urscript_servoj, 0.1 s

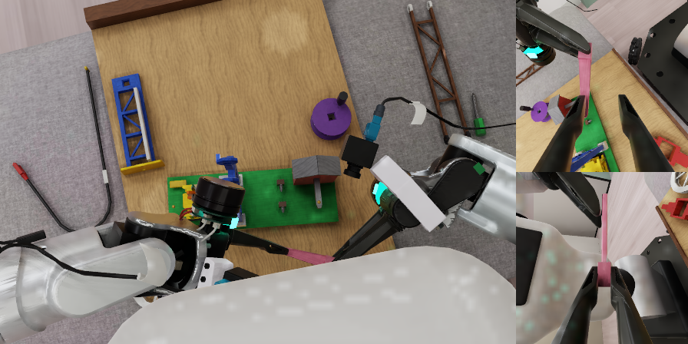R joints -45 -56 60 -12 133 19 70, 168 -68 201, -47 85 -23, 27 -11 -96, 9. L joints -92 46 -105 -27 -45 -28 10, 178 -2 207, -19 -74 -65, -84 46 -28, 28. Camera 163 17 781, 19 -4 -98, -20 -98 0
servoj([-0.7829, -0.9718, 1.0536, -0.2013, 2.3210, 0.3240, 1.2165]) # right
rq_move(191) # right
servoj([-1.6000, 0.8102, -1.8259, -0.4791, -0.7896, -0.4912, 0.1715]) # left
rq_move(65) # left

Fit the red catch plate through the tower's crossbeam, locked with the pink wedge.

servoj([-0.7904, -0.9773, 1.0483, -0.2016, 2.3320, 0.3204, 1.2235]) # right
rq_move(255) # right
servoj([-1.6155, 0.8072, -1.8402, -0.4785, -0.7913, -0.4857, 0.1659]) # left
rq_move(57) # left
